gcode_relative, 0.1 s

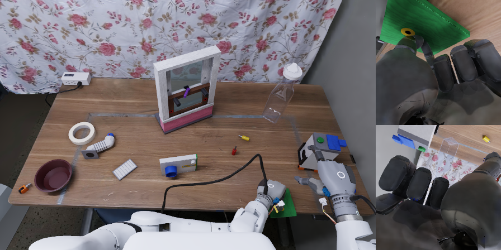R 356 -386 249, 58 8 -81, -76 41 -51, 94, tips -53 -117 233, -52 -228 233, -13 -144 134, 8 -147 132, 29 -154 129. L 316 -374 16, -4 -36 -93, 98 -18 3, 0, tips -50 161 218, -53 167 219, -25 147 126, -5 153 128, 13 161 121. Camera -9 17 968, 59 -1 -81, 1 -100 2

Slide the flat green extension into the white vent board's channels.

T2 G91 G1 X-0.4 Y0.2 Z0.0
